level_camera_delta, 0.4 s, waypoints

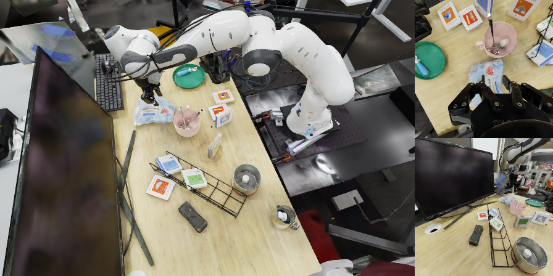R -224 835 708, 28 96 -5, -20 0 -98, 52. Camera 991, 0 86 52, 100 0 0

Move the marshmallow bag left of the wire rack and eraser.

R490533498500501500499
